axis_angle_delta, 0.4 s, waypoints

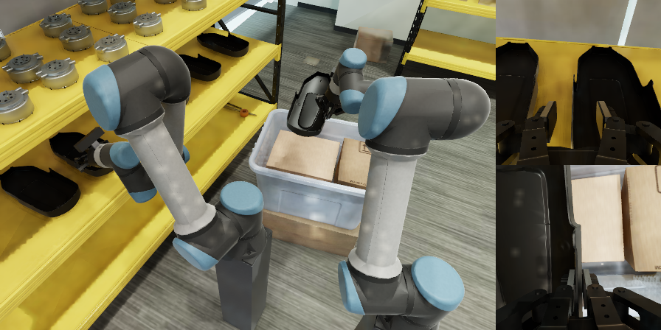R 548 187 138, 21 20 -96, 14 -98 -17, 6. L -38 837 126, 6 87 -49, 100 -3 7, 38. Camera -500 -37 952, 60 32 -73, 47 -88 0

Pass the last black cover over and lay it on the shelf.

right position: -0.3 0.0 0.5; rotation: 0.23 -0.77 -0.59 0.7; gripper: 0.0
left position: 0.0 0.0 0.0; gripper: 3.8
